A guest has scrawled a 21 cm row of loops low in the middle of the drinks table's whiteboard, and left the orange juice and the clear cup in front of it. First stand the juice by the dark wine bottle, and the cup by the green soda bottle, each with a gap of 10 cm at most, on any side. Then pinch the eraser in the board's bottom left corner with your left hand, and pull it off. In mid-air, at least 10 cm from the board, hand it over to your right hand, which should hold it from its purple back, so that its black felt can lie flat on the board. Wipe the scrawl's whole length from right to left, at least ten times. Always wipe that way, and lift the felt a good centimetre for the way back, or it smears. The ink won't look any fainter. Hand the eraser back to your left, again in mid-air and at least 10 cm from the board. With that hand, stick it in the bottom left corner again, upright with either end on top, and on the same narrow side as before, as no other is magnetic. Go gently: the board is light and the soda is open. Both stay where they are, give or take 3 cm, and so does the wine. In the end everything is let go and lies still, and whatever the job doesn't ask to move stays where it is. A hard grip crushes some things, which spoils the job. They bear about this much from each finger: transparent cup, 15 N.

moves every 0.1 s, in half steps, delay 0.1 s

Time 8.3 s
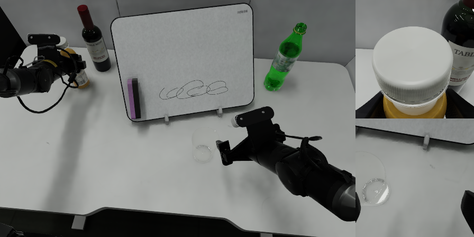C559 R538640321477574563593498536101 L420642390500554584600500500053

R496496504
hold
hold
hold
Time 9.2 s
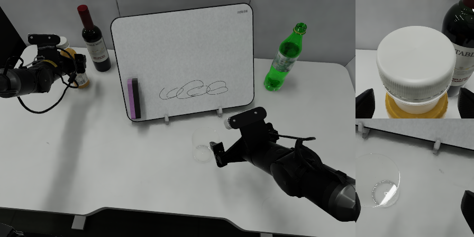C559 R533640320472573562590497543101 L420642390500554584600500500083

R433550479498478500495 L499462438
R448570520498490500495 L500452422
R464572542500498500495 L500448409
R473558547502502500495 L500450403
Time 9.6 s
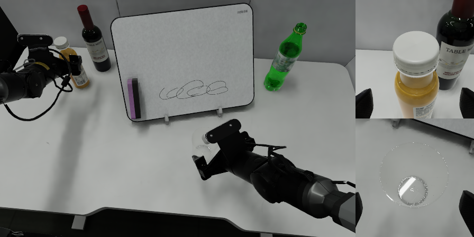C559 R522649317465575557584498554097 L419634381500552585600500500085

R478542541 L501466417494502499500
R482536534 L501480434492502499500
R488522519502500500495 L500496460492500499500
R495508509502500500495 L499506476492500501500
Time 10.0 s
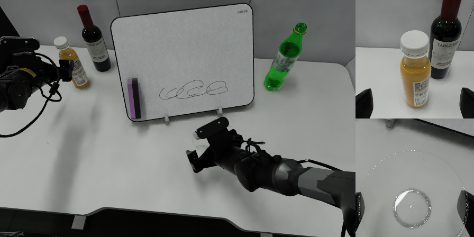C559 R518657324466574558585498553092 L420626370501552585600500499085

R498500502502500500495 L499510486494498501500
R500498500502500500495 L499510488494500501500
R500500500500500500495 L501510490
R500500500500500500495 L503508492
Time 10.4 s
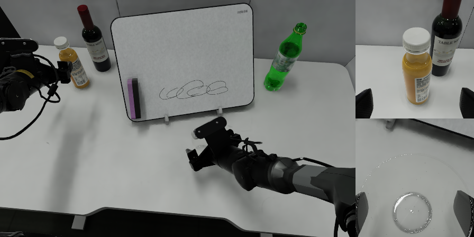C559 R518658324466574558585497553085 L419626368500553585600501500085

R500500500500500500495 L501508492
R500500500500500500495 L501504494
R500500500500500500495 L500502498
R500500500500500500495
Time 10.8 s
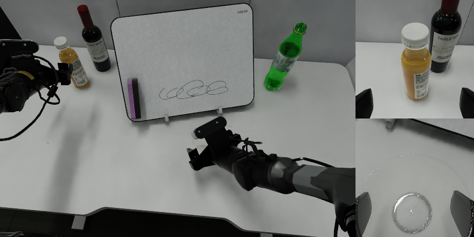C559 R518658324466574558585497553078 L419627367500555584600501499085

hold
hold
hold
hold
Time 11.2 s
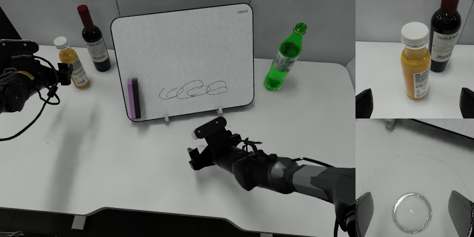C559 R518658324466574558585497553075 L419627367500555584600501499085

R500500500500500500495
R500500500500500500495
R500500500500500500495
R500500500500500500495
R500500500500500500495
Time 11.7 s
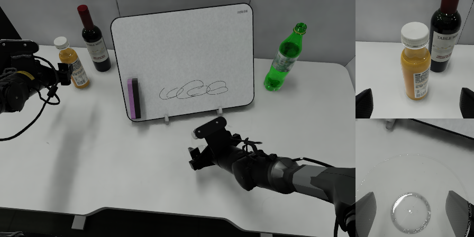C559 R518658324466574558585497553069 L419627367500555584600501499085

hold
hold
R500500500500500500508
hold
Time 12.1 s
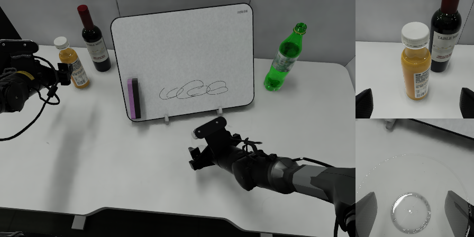C559 R518658324466574558585497553068 L419627367500555584600501499085

hold
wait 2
R500472500
R498444500500498502500
R528428521498508502500
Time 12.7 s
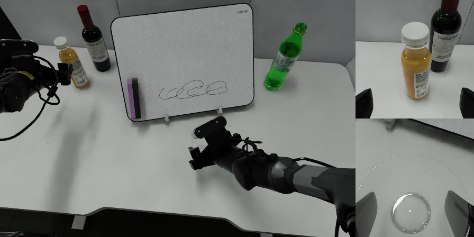C559 R517656324466574558585497553068 L419627367500555584600501499085

R561424542498520502500
R603444561498534500500
R630462571500542500500
R644474571500544498500
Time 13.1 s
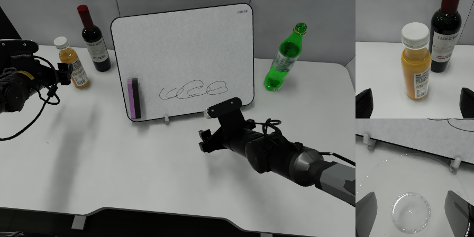C559 R527646332472573562590499543068 L419627367500555584600501499085

R650476570500546498500
R650482568500544498500
R652490568498544498500
R652502566498542498500
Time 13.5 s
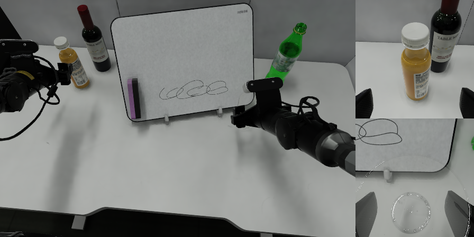C559 R552642345489573568598498518068 L419627367500555584600501499085

R652508566498540498500
R653514560498538500500
R653518556498538500500
R631532542496530500500
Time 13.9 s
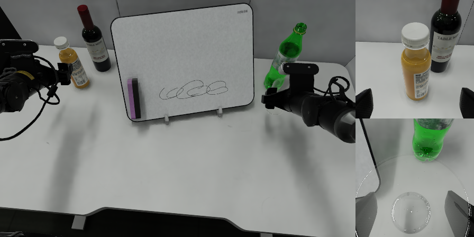C559 R577643357505572569600498495068 L419627367500555584600501499085

R608544531496524500500
R568556513498514500500
R535560504500506500500
R514546502
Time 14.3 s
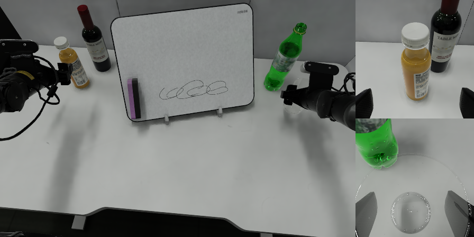C559 R593653362513574566598498482068 L419627367500555584600501499085

R508538499500502498500
R508522495
R508510495
R510502495
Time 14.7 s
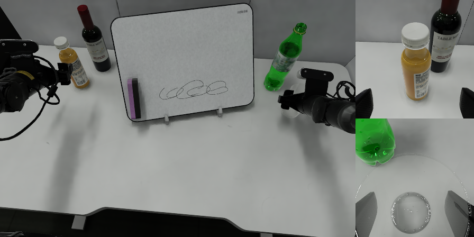C559 R592657363513574566599498483068 L419627367500555584600501499085

R510502495
R508502495
R508502495
R508502495
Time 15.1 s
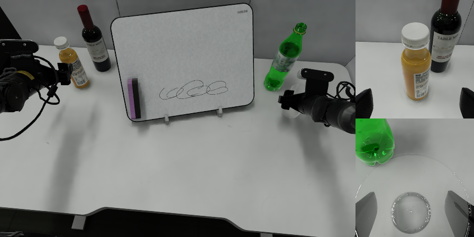C559 R593658362513574566598498483068 L419627367500555584600501499085

R504500496
hold
hold
hold
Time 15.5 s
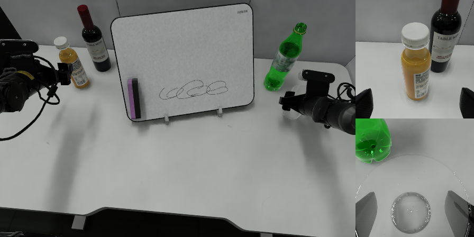C559 R594658362513574566598498482068 L419627367500555584600501499085

hold
hold
R500496500500500500531 L522504484496506498500
R500498500500500500531 L545506469492512499500
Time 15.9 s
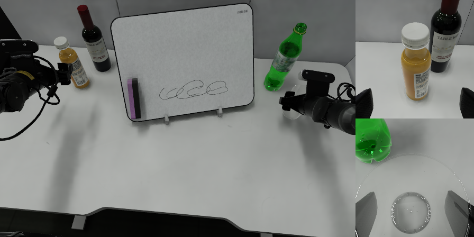C559 R594658362513574566598498482074 L419627367500555584600500499085

R497482486500500500518 L578512437486522500495
R493466473 L603516410482532502495
R491446453 L617518395482536502495
R489436437 L621520388482540500495
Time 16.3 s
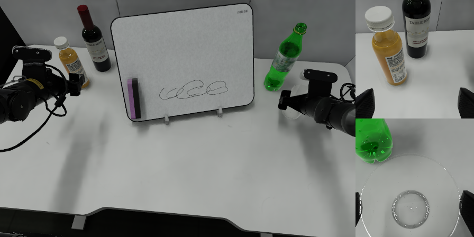C559 R593654360514573567598498482098 L432629358511561579599500487081

R488430427 L634510413491536489495
R486430423 L646498438500530478495
R489446435 L648484470509518467495
R494474458494502501500 L603482489511506473495
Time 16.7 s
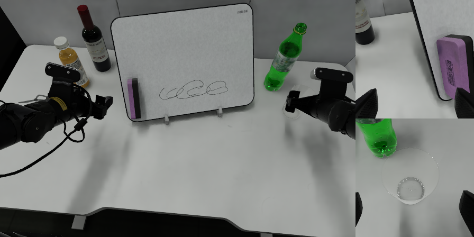C559 R591641349514572568598498482098 L455630344530563571594493466074

R494486466494502501500 L603482503515498472495
R497496476494502501500 L598490512518486476495
R496500484 L602494517522476476495
R497502490 L566514511519458492495
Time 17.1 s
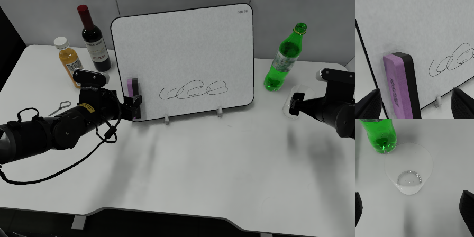C559 R591637345514573567598498481098 L474629344539552576592480466067

R497504492 L534534502517446504495
R495504494 L493556477509438527500
R497506494 L467568453504436542500
R498504496 L456556444501448544500
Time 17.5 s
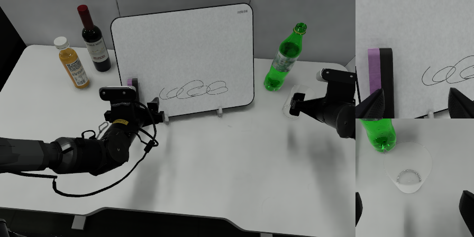C559 R591637344515573567598498481098 L481635343514547587599485492062

R498502498 L454544447498460538500
L468520465499478524500
L482506482500490514500
L493500493501496508500
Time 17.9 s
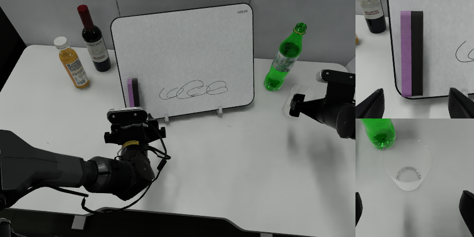C559 R591638343515574566598498481098 L475642336488548587599503512062

L498498496
L498500496
L498500496
hold
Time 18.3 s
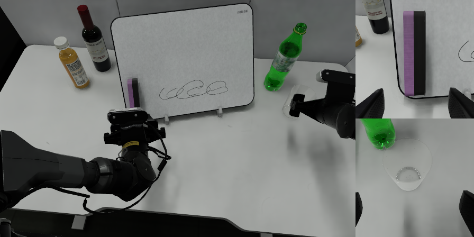C559 R591638343515574566598498481098 L475642336486547587599504514062

hold
hold
hold
L496510517500500500493
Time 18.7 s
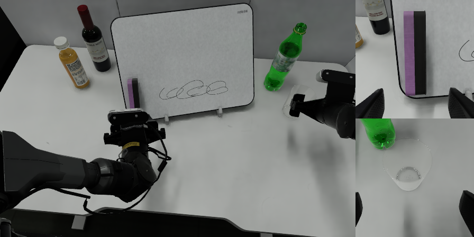C559 R591638343515574566598498481098 L475642336485547587599505514062

L493520533500500500493
L493526547502500498492
L496528555502500496495
L499526550
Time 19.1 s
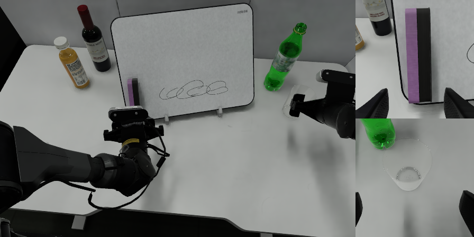C559 R591638343515574566598498481098 L473645340484546587599508514053

L501524546
L502520540
L502518538
L503512526500502496487
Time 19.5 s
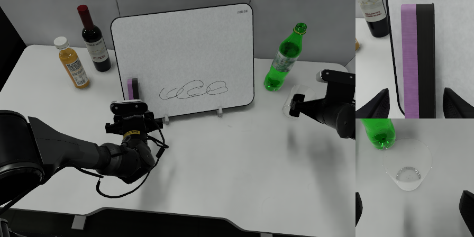C559 R591638343515574566598498481098 L472649347484545588599508515052

L503508514498502496487
L505504506497502494493
L505502506
L505502506
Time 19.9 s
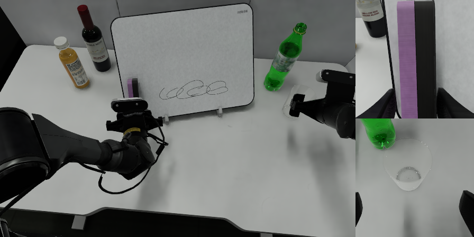C559 R591638343515574566598498481098 L472650349484546587599508514039

L504500504
L504498504500500496462
L502498502500500498462
L502498502502500498476
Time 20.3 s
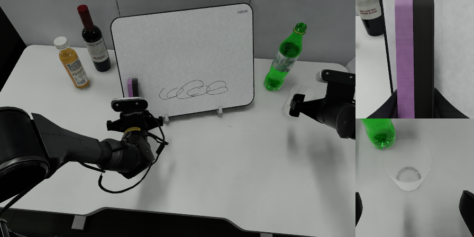C559 R591638343515574566598498481098 L472651349485547587599506514025

L500498502502500498476
L500498502500500500477
hold
hold
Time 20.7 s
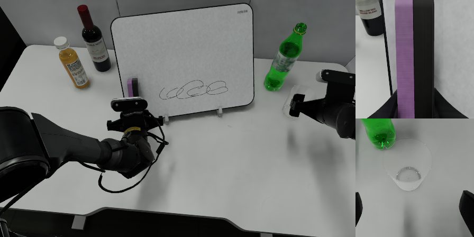C559 R591638343515574566598498481098 L472651349485547587599505514025

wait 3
R474492499498494502500 L503490490
R449482497498486502500 L504482477
R406468490496476504500 L507460457502502502490
R378456485495468507500 L515444438502506504490
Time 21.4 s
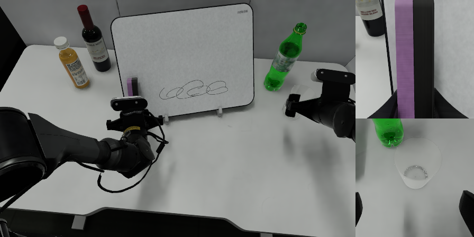C559 R585636343511575566599498486098 L473649348485547587599505514025

R360452471493462507494 L533426454513534525490
R355450461491458509494 L548414479523560544490
R356452447491456509493 L566412495535582563490
R358452437491456509500 L582412495542594572490
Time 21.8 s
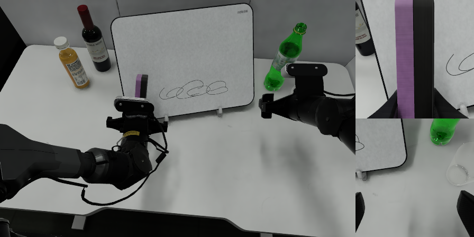C559 R562628339494577563600502508092 L480637343499539592598518493025

R363452424491454509495 L586424479547598579490
R368454418491452509500 L585434465551596583490
R375454405491450509500 L577448446557592582490
R380452396491450511500 L571460430561588582490
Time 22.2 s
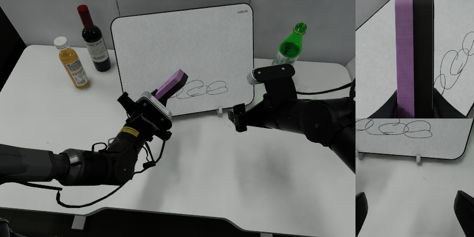C559 R539619326474579556594507534087 L494624339538523590565563457025

R394454391491450509495 L559474415567586581490
R404456390491450509495 L550484406571584579490
R428466407493460507500 L536498404570576573490
R448474425492468505500 L526506403568570569490
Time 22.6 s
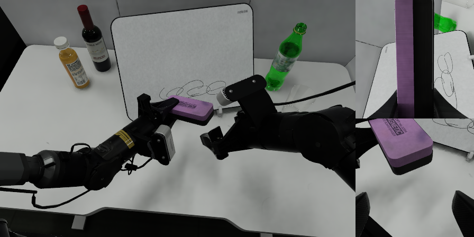C559 R521612309456579542581514558083 L504620326570518569507595469025

R471484457496482504500 L514512420554556553490
R488492479498490502500 L506514439542542540490
R495496492 L500512464522524522490
R496498496 L498508482509510509490
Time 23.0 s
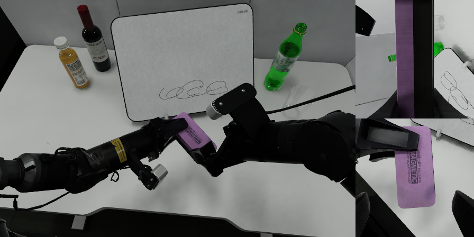C559 R517609302451579536574516565083 L506621314584522550474596502025

R496498498 L497506492
R496498498 L496504496
L496504496
L496504496
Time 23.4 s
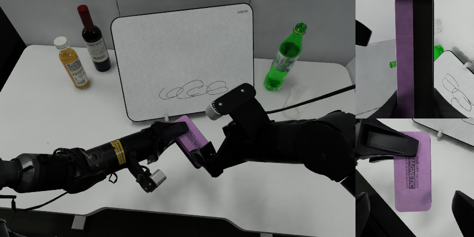C559 R516609302451579536574516566083 L506622312585522548471596506025

L498502496
hold
hold
hold
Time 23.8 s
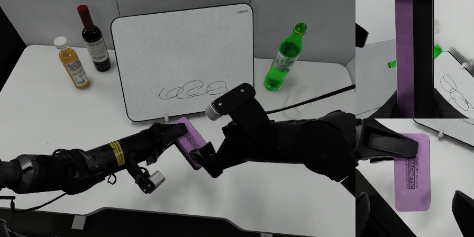C559 R516609302450579536573516566083 L506622312584523548471595505025

R491518507500502500494
R481536514500502502494
R472550521500502502493
R469558526500502502495
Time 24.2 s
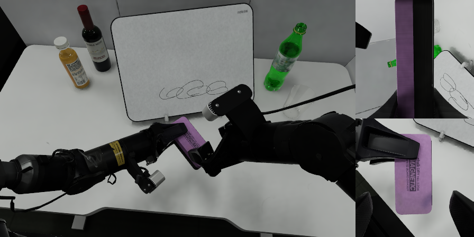C559 R514611302450579536573516566076 L505622312584523549471596505025

R470554523
R474548521
R478540518
R478538516
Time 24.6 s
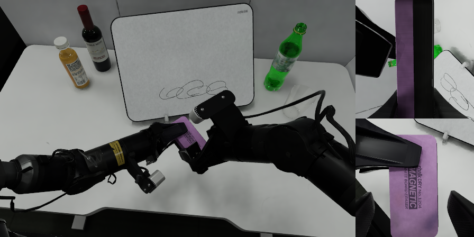C559 R510619306449578536573517566073 L505622312584523549471596505025

R485526512500500500488
R493518507500500500488
R498512502500500500494
R500510502
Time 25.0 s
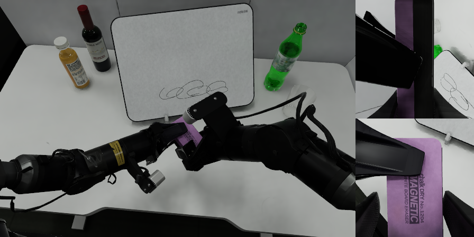C559 R508621307449578535573517566062 L505622312584523549471596505025

R500510502
R502510502
R502510502500502500460
R500506502500502500460
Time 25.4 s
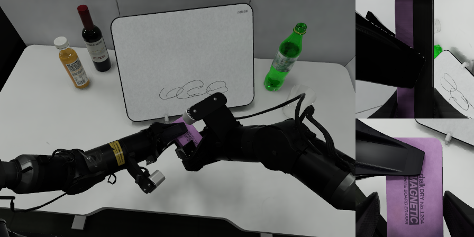C559 R508622307449578536573517566056 L505622312584523549471596505025

R498502498500500500460
R498502500500500500460
R498502500500500500460
R498502500500500500460
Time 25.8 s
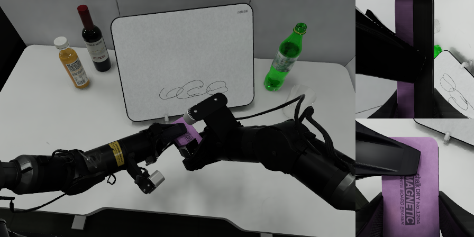C559 R508622307449578536573517566048 L505622312584523549471596505025

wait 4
L502498500500500500522
L502498500500500500522
R500500498500500500460 L502498500500500500517
R504496502500502500460
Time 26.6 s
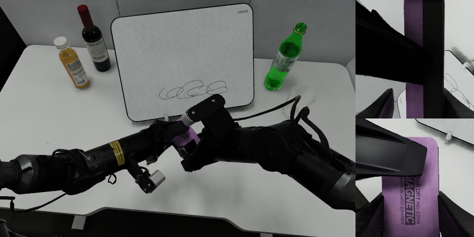C559 R507623307449578535573517566047 L506622312584522549472596505045

R504494502500502500460 L496504500
R504494502 L498504500
R504494502 L498504500
R502494502 L477500488500500502511
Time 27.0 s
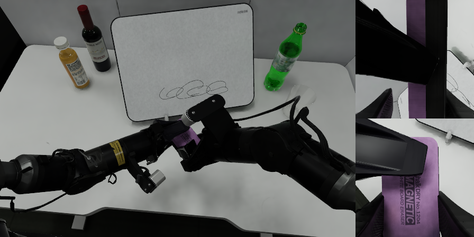C559 R507623307449578535573518566047 L506622312584522549472596505045

R502494500 L455494475500500502511
R502496500 L424488464496498500507
R500496500 L405488458490494499500
R505504524508502499490 L394492485462476484500
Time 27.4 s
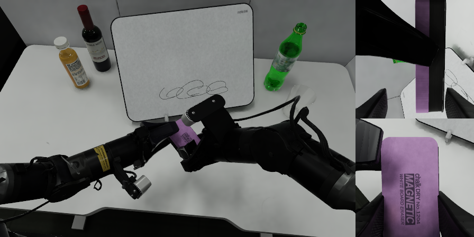C559 R507623307449579535573518566047 L498618308584520550474596504056

R511512549516506496490 L393498515438458470500
R522526590529512491490 L391502538418444452500
R531542621539514486490 L390506546409436441500
R541552640546514483490 L390510540408432431500
